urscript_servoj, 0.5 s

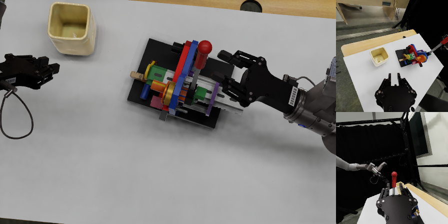R joints 46 49 -96 -75 95 -45 56, 408 -72 251, 28 93 25, 94 -21 -27, 35. L joints 5 71 18 -111 -75 36 -9, 402 240 172, 46 -55 -70, -46 -82 34, 22. Camera 149 -7 1087, 20 2 -98, 10 -99 0
servoj([0.7983, 0.8612, -1.6758, -1.3050, 1.6499, -0.7825, 0.9845]) # right
rq_move(127) # right
servoj([0.0896, 1.2327, 0.3166, -1.9448, -1.3084, 0.6354, -0.1556]) # left
rq_move(175) # left

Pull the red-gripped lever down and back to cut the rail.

servoj([0.8054, 0.8327, -1.6743, -1.3043, 1.6382, -0.7788, 0.9543]) # right
rq_move(125) # right
rq_move(171) # left
